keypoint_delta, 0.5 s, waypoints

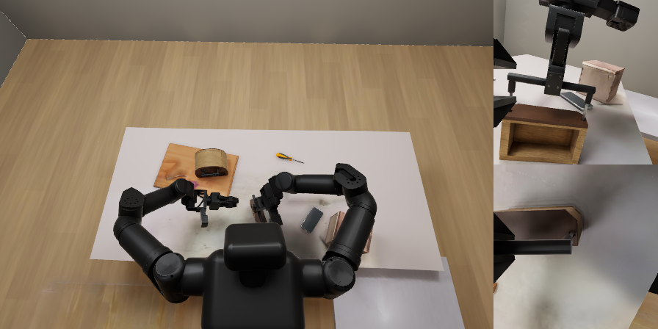R 31 1219 294, -29 95 -8, -91 -30 -28, 14. L -81 1189 320, 96 28 1, -26 93 -25, 29. Camera 1375, -2 92 40, 100 2 0

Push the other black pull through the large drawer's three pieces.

R500515500488495496513503504 L500500500499504499501496501
